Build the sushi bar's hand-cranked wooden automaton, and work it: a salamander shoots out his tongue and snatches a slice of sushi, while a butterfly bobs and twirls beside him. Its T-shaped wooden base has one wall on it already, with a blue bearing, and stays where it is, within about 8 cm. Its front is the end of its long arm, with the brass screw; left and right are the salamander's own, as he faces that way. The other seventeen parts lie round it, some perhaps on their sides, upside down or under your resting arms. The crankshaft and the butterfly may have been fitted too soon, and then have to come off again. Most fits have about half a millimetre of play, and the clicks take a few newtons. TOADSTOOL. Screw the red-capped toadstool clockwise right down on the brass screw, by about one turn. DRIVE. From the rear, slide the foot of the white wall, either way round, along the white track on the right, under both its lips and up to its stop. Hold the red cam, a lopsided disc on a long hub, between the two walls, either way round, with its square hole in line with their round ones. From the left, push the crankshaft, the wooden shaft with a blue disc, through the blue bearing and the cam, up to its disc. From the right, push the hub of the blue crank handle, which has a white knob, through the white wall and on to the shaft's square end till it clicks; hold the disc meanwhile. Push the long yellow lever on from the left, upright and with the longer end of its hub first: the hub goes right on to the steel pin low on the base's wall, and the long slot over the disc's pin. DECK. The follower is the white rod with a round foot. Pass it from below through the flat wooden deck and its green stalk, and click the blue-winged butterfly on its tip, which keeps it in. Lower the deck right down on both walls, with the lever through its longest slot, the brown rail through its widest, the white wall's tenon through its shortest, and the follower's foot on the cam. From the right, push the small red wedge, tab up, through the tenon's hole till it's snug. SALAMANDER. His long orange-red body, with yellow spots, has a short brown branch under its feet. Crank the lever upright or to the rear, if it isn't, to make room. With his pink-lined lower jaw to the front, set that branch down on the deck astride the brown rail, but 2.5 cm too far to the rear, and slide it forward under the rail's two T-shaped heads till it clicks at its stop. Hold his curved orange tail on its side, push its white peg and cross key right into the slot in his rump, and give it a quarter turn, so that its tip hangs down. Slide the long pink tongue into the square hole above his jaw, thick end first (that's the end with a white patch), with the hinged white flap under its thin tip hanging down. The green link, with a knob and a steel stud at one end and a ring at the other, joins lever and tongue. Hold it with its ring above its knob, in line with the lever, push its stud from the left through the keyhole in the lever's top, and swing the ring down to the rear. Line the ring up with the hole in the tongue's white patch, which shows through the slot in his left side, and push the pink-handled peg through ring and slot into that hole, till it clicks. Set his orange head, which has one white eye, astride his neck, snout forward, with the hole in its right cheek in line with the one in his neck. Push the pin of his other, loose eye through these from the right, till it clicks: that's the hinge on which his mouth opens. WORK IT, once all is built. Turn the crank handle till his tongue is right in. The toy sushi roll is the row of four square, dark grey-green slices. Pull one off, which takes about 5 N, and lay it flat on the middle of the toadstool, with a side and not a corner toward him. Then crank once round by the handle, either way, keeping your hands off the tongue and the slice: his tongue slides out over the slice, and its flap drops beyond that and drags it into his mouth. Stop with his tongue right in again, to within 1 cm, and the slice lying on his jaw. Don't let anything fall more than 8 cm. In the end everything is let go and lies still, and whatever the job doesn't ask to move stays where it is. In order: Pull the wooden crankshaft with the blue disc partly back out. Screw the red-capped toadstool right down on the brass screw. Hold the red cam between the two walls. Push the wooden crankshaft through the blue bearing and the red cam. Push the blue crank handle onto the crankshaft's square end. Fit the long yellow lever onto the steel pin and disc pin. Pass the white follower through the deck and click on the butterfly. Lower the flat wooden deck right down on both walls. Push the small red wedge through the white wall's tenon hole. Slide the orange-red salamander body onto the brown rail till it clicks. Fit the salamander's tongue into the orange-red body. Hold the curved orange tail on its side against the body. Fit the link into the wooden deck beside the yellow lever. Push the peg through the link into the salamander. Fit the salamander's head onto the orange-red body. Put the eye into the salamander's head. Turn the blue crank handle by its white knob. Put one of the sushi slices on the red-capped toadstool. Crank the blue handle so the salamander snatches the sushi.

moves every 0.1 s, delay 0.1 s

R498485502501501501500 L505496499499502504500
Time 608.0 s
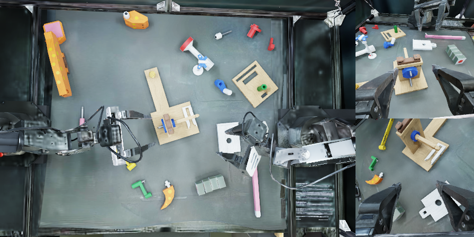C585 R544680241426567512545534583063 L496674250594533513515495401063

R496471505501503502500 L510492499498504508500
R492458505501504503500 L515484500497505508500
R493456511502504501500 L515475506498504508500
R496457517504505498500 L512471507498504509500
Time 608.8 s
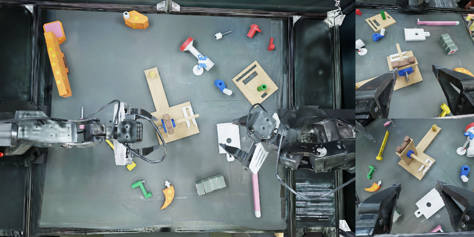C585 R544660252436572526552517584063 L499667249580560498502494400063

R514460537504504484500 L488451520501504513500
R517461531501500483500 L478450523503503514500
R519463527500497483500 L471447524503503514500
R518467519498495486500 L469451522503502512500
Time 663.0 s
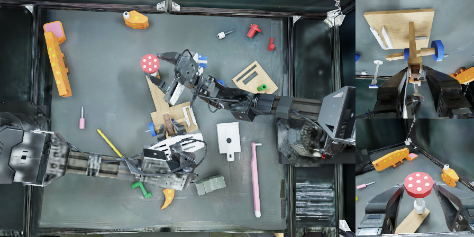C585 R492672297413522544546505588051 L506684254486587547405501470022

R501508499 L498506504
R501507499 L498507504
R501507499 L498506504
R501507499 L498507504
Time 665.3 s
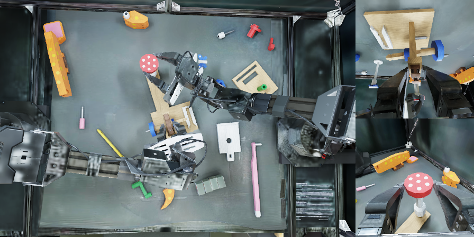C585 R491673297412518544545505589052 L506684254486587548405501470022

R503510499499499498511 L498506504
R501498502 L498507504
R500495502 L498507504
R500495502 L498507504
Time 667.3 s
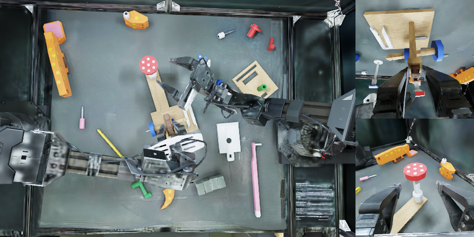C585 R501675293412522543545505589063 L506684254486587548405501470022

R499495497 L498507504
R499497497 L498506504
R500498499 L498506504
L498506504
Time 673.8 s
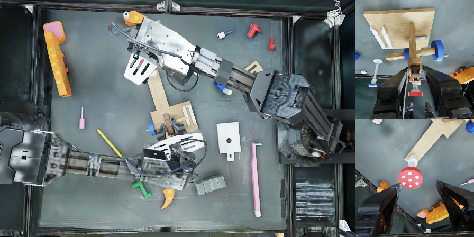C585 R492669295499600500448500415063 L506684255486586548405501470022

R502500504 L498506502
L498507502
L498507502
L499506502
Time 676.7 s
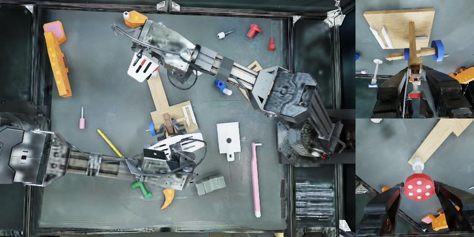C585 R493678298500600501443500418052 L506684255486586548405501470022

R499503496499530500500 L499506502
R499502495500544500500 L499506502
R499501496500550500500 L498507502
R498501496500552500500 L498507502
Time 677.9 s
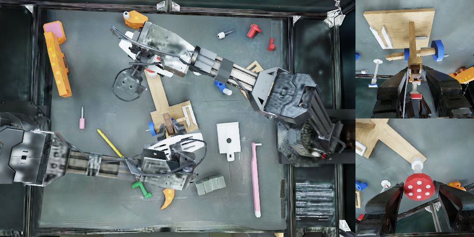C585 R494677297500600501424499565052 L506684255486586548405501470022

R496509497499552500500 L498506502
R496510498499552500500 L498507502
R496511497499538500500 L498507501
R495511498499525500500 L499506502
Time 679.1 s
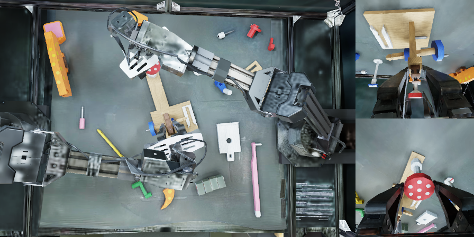C585 R493677296499600501581500558051 L506684255486586548405501470022

R498511500499533499500 L498507502
R498511500499545499500 L499506502
R498510500499551500500 L499506502
R498510501499552500500 L498506503
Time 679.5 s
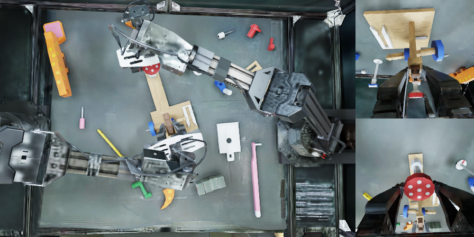C585 R493678296499600501600501509051 L506684255486586548405501470022

R499508500499552500500 L498507502
R499506501499553500500 L498507501
R500508501499540499500 L499506502
R500509501499527499500 L498507502
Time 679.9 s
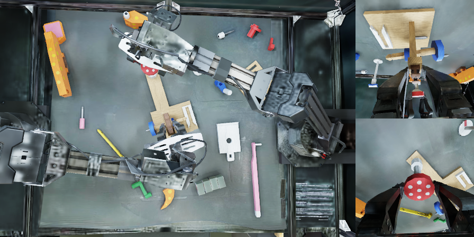C585 R493679296499600500585501448051 L506684255486586548405501470022

R501508501499533499500 L498506502
R501509501499545499500 L499505502
R501509501499552499500 L498507502
R501508501499553499500 L498507502
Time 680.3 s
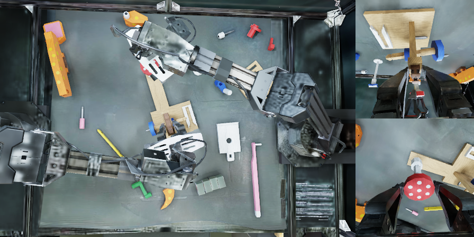C585 R492679296499600500547501412051 L506684255486586548405501470022

R501508501499553499500 L498507502
R502508501499552499500 L499506502
R502507500499532499500 L499506502
R501507500500512498500 L498506502
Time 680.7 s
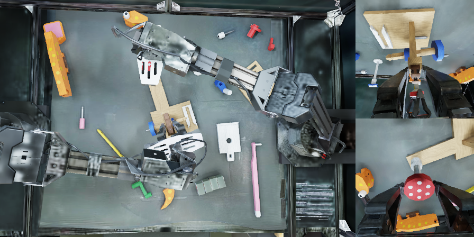C585 R492679296498600500487500401051 L506684255486586548405501470022

R501507500500502498500 L498506502
R501507500 L498507502
R501507500 L499506502
R501507500 L499506501
R501506500 L499506502
R500507499 L498507502
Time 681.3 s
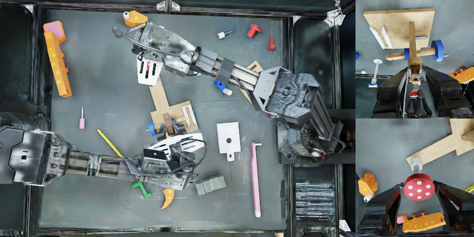C585 R493679296498600501486500401051 L506684255486586548405501470022

R500506500 L498507501
R500506500 L498507502
R500506500 L498507502
R500506500 L499506502
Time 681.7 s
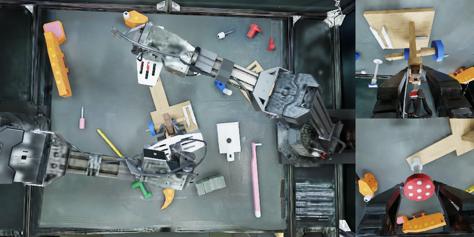C585 R492679296499600501486501401051 L506684255486586548405501470022

R501505500 L499506502
R501505500 L498507502
R500505500 L498507502
R500505499 L498507502
R501505500 L498506502
R501504500 L498506502
R501505500 L499506502
R500505499 L499506502
R501504500 L498506502
R501504500 L498507502
R500505499 L498507502
R501505500 L499506502
R501504500 L499506502
R501505500 L498507502
R501504500 L498507502
R500504500499501499514 L498507502
R500505499499500499512 L498507502
R499499500500500501507 L498506502
R499495501 L499506502
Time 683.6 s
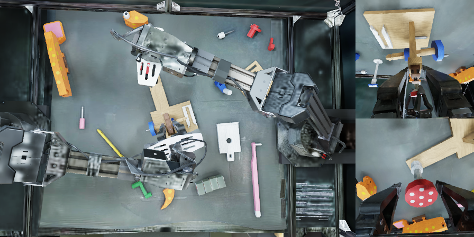C585 R493682296501600500485500401062 L506684255486586548405501470022

R499495500 L498506502
R500493499 L498507502
R500493499500478501500 L499505502
R500494500500455501500 L499506502
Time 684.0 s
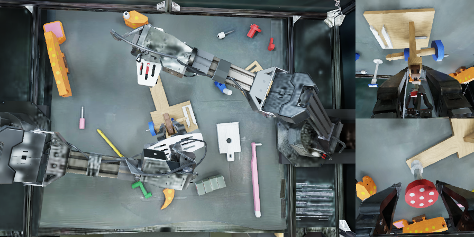C585 R493682296501600500494500400062 L506684255486586548405501470022

R500494501501443500500 L498507502
R499494502501442501500 L498507501
R499496504501442501500 L499506502
R499498503501442500500 L498506502
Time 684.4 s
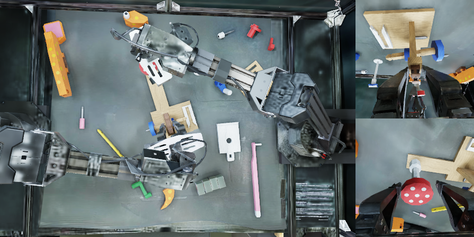C585 R493681295500600500565500424062 L506684255486586548405501470022

R500501503501442500500 L498507502
R499503504501441499500 L498507502
R499503504501441499500 L499506502
R499504503501441499500 L499506502
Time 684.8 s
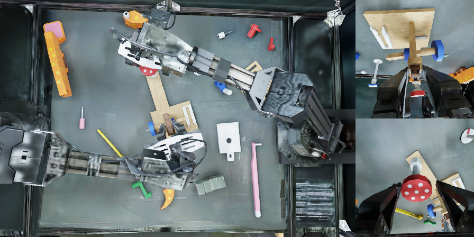C585 R493680295500600500600500492062 L506684255486586548405501470022

R498504503501441500500 L498507502
R498503502500441500500 L498507503
R498503502501441500500 L498507502
R497503501501442500500 L499506501
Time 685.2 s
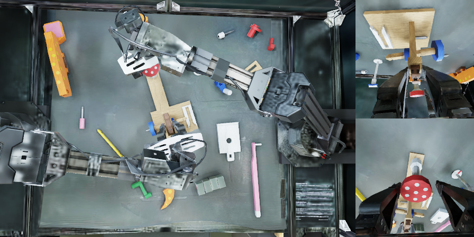C585 R493680296500600500576500564062 L506684255486586548405501470022

R497503501501441500500 L498506502
R497503500501440500500 L498507502
R497503499500441500500 L498506502
R497503498500441499500 L499506502
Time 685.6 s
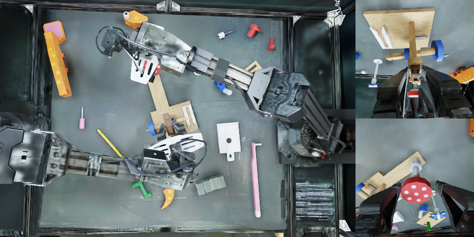C585 R493680297500600500510500600062 L506684255486586548405501470022

R497503497500440499500 L499506502
R497503498501440500500 L498507502
R496503496501440500500 L498507502
R497500496500440500500 L498507502
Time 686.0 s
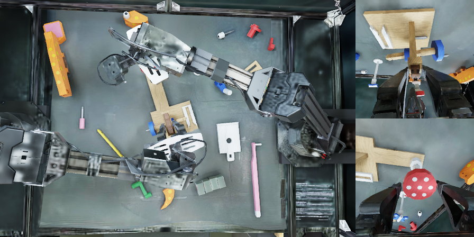C585 R494682298501600500437501578062 L506684255486586548405501470022

R497497496500440500500 L499506502
R498496496500440501500 L499506502
R498495496500440501500 L498507502
R498494496500440501500 L498507502
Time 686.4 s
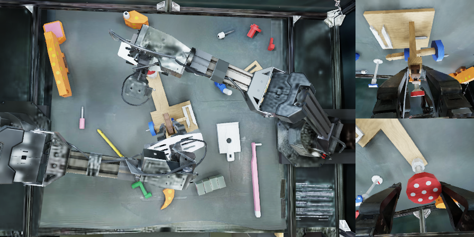C585 R493682298502600500401502510062 L506684255486586548405501470022

R498494496500440501500 L498507502
R499496497500441501500 L499506502
R499495498500441501500 L499506501
R499496497500441500500 L498507502
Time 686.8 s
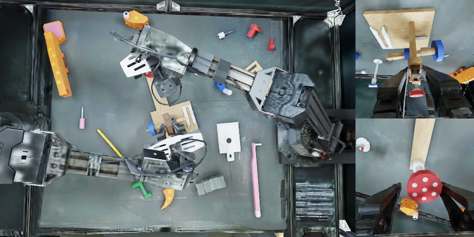C585 R493682297501600500422501437062 L506684255486586548405501470022

R499495498500463501495 L498507502
R499495498500485501495 L498507502
R499495499500497501494 L498506502
R500495500500499501494 L499506502
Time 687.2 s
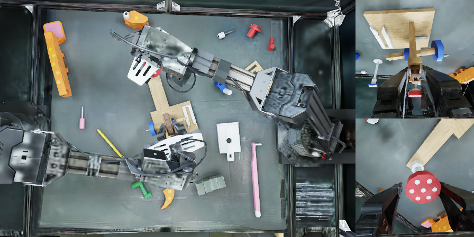C585 R493682296501600500446501416057 L506684255486586548405501470022

R500495499500499501494 L499506502
R500495500501499501494 L498506502
R500497500500500501494 L498507502
R500498500500500500494 L498507502
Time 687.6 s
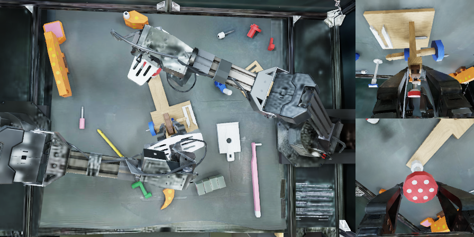C585 R493681296500600500446500416051 L506684255486586548405501470022

R500498500500500500495 L498506502
R499498500500500501495 L499506501
R499498500500500501507 L499506502
L498507501
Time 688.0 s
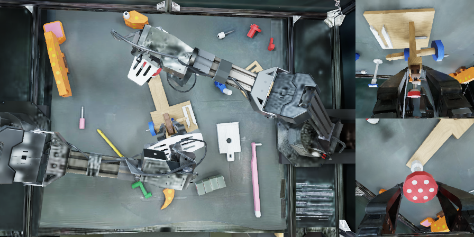C585 R493681296500600500446500416050 L506684255486586548405501470022

R500497500 L498507502
R500495500501499501500 L498507501
R500497500501506501500 L499506502
R500500500501513501500 L499506502
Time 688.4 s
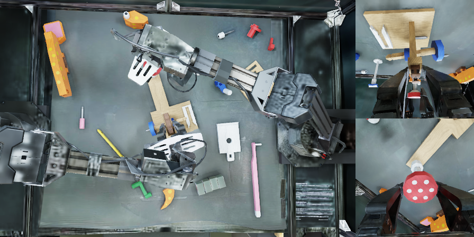C585 R493680296499600501445500416051 L506684255486586548405501470022

R500502500500531500500 L498507502
R500501500499545501500 L498507502
R499502499499552501500 L498507502
R499502499499553501500 L498506502
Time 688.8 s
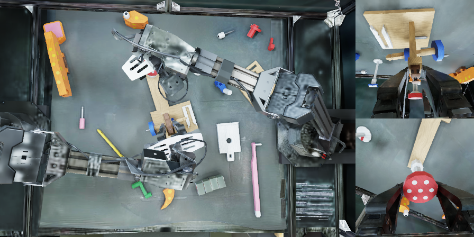C585 R493680297499600501412499453051 L506684255486586548405501470022

R499502499499554500500 L499506502
R500502499499554500500 L498506502
R499504499500540500500 L499506502
R498507499500526500500 L499506502
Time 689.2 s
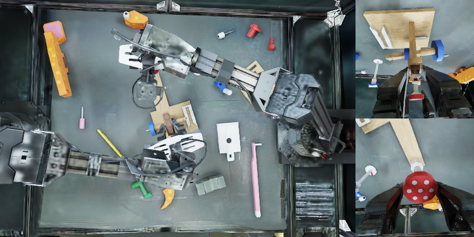C585 R493679297499600501401499517051 L506684255486586548405501470022

R498507500499533500500 L499506501
R498507500499545500500 L498507501
R498507499499552500500 L498506502
R498510499498553500500 L498507502
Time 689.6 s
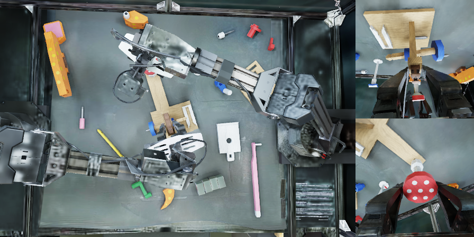C585 R493678297498600502423497564051 L506684255486586548405501470022

R498510498498553500500 L498506502
R497510498498553500500 L499506502
R497511498498539499500 L499506502
R497513499499526499500 L498507502
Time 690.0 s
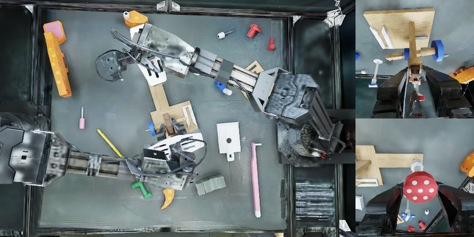C585 R494678297498600501477498597051 L506684255486586548405501470022

R497512499499533500500 L498507502
R497511499498545500500 L499506501
R497511500498552500500 L499506502
R498511500498553500500 L498507502
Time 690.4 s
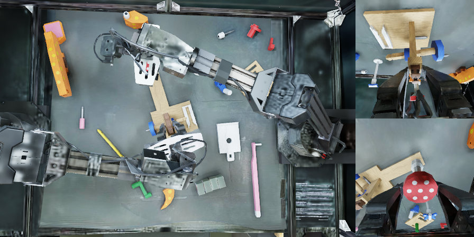C585 R493678296498600501528499596051 L506684255486586548405501470022

R498510501498554500500 L498506502
R498510501498554500500 L498507502
R498511502499541500500 L499506502
R498512503499527499500 L499506502
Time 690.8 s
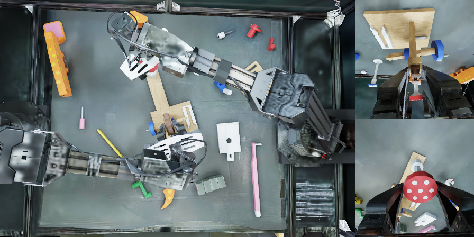C585 R493678296498600501580501560051 L506684255486586548405501470022

R499512503499533499500 L498507502
R499512502499546500500 L498507502
R499511502499553500500 L498507502
R500511501498554500500 L499505502
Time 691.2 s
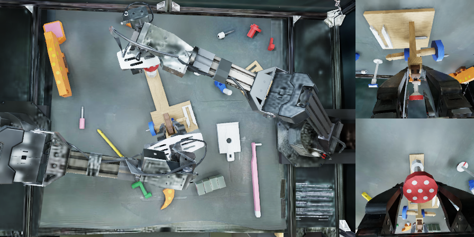C585 R493679296498600501599502511051 L506684255486586548405501470022

R500508502498554500500 L499505502
R501506503499554500500 L498507502
R501506502499540500500 L498507502
R501505501499527500500 L498507502
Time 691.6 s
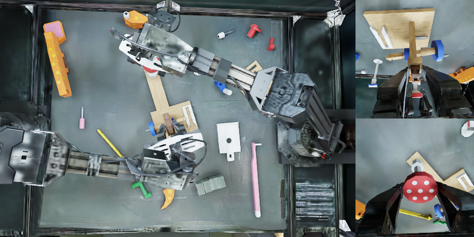C585 R493681296499600501586501449051 L506684255486586548405501470022

R501504502499534500500 L499506502
R501503502499546500500 L499506502
R501504501499552500500 L499506502
R501503500499553500500 L498507501
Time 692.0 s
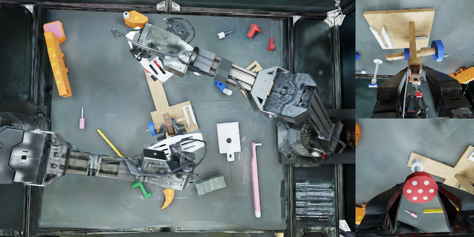C585 R492681296498600501549501413051 L506684255486586548405501470022

R502503501499554500500 L498507502
R502504500499554500500 L499506502
R501503500500533500500 L499506502
R501503499500513499500 L498507502
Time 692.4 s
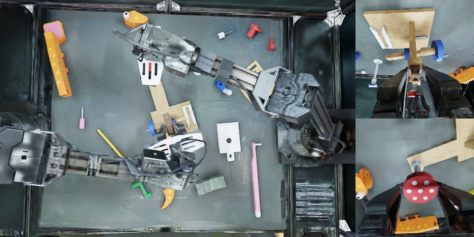C585 R493681297498600501489501401051 L506684255486586548405501470022

R500503499 L498506501
R500503499 L498507502
R500503499 L499506501
R500503499 L498506502
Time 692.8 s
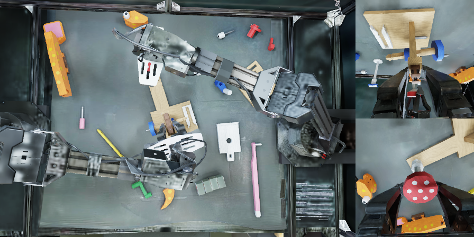C585 R493681297499600501487501401051 L506684255486586548405501470022

R500503500 L498506502
R500503500 L498507502
R500503499 L498506502
R500503500 L499506502
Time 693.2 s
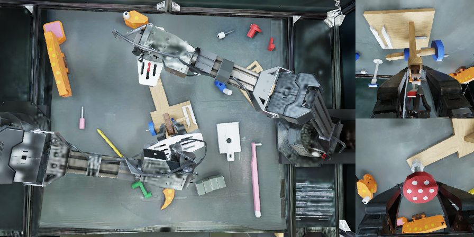C585 R493681297499600501486501401051 L506684255486586548405501470022

R500503500 L499506502
R500503500 L498506502
R500503500 L498507502
L498506502
R500502500500500500514 L498506502
R500502500500500500513 L499506502
R500502500500500500508 L499506502
R501502500 L499505502
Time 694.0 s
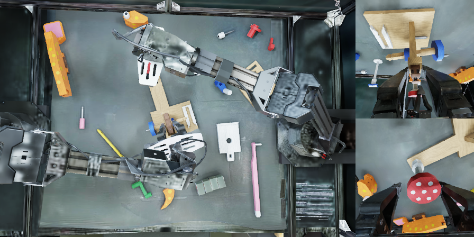C585 R493681297499600501486501401063 L506684255486586548405501470022

L498506502
L498507502
R500500499500477499500 L498507502
R500500500500455499500 L498506502
